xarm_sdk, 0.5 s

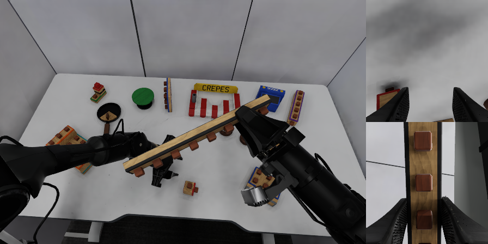R 235 -90 399, 69 71 15, -26 6 96, 31. L 282 33 67, 18 -44 -88, 93 -20 29, 42. Camera 20 -8 695, 56 4 -83, 7 -100 0
right.set_servo_cartesian([235.2, -90.0, 399.2, 81.3, 12.9, 133.6])
right.set_gripper_position(268)
left.set_servo_cartesian([282.5, 33.5, 67.5, 161.7, 22.3, 70.5])
left.set_gripper_position(359)

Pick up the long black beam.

right.set_servo_cartesian([286.2, -106.3, 380.4, 92.2, -6.9, 125.3])
right.set_gripper_position(0)
left.set_servo_cartesian([338.4, 43.4, 94.6, 139.6, 8.9, 59.7])
left.set_gripper_position(365)
